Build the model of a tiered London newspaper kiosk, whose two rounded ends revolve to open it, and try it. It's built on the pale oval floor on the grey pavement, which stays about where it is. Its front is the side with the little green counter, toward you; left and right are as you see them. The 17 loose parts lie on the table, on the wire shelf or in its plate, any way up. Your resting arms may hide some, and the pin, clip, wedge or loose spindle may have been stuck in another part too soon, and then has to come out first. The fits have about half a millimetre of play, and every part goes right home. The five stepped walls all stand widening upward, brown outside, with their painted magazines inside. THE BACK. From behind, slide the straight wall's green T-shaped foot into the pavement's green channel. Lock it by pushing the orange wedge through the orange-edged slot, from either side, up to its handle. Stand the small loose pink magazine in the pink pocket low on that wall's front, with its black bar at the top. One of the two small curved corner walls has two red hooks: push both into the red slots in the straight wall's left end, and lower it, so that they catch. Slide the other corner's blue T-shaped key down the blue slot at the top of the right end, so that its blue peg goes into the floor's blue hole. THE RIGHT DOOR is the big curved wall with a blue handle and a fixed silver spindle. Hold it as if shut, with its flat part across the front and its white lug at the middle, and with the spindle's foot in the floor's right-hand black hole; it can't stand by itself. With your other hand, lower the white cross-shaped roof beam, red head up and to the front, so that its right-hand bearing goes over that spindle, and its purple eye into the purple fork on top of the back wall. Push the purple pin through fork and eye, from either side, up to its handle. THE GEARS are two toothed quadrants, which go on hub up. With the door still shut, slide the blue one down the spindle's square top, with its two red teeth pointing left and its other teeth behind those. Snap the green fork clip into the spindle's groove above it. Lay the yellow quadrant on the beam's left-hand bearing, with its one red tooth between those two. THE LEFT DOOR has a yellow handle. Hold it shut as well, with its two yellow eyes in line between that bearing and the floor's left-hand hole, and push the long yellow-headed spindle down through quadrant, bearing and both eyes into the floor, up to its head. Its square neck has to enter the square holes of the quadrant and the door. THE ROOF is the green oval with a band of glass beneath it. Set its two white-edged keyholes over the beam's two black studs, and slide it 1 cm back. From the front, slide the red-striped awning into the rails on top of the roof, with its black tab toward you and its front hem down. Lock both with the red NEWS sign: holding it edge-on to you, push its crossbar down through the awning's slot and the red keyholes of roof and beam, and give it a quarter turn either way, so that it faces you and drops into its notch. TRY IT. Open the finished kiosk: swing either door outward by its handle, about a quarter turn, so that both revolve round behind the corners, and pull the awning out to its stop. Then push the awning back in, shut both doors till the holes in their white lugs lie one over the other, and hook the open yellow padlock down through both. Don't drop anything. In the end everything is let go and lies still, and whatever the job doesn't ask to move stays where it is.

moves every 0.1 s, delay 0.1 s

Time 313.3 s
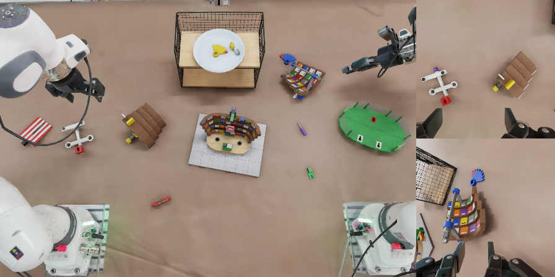C571 R619741401430571506568564534032e635612316 L401697350500600500600500502078e348599247

R497497508
R498497506
R498498505
R499500504
R500501503
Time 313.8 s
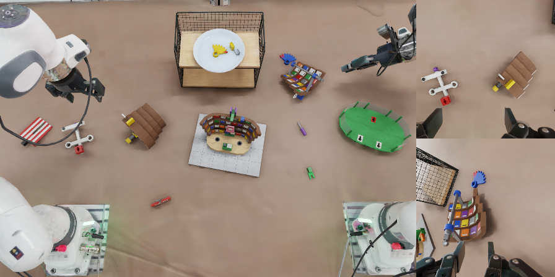C571 R619740402429570505567565536032e635613317 L401697350500600500600500502078e348599247

R500502502
R500502501
hold
hold
hold
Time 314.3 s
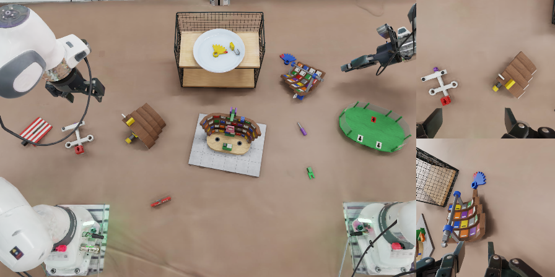C571 R619740403429570505566565536032e635614318 L401697350500600500600500502078e348599247

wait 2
R496503500
R493507500
R486514500
R482520500
R481524500
R482525501501501498500
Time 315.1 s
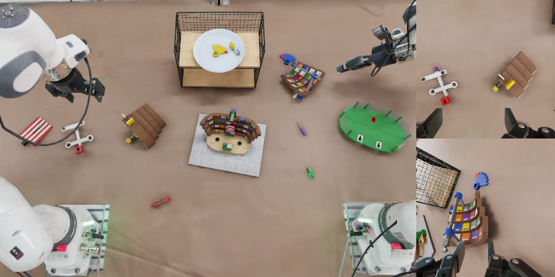C571 R613744403427568505565567536032e634615319 L401697350500600500600500502078e348599247

R485522501
R488518501501501497500
R490515500500500497500
R491513501500500497500
R491513502500500497500
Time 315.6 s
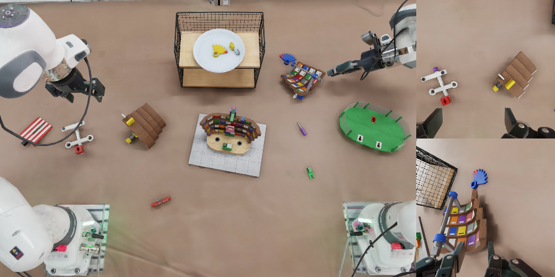C571 R609749403427568506565567536032e632618322 L401697350500600500600500502078e348599247

R491514502500500497500
R491515502501500497500
R490516502501500497500
R491515502500500497500
R492514502500500497500
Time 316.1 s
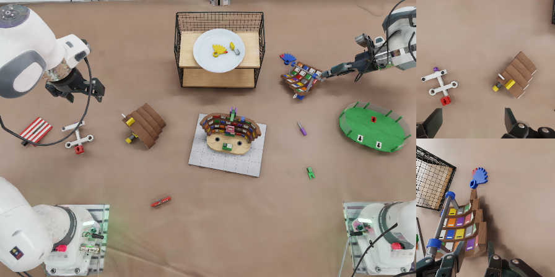C571 R604753403427568506565567536032e631619324 L401697350500600500600500502078e348599247

R494511502500500497500
R496509502501500497500
R498507502501500497500
R500506501501501497500
R500505501500501497500
